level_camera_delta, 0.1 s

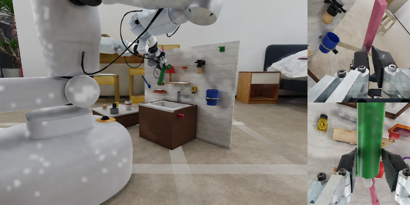R 54 -11 975, 38 64 67, -90 8 43, 28. L 49 -107 1062, 85 19 -49, -27 -64 -72, 8. Camera 448, 0 18 98, 100 0 0

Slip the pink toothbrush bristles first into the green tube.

R500498501500500500484 L498506497500500501492
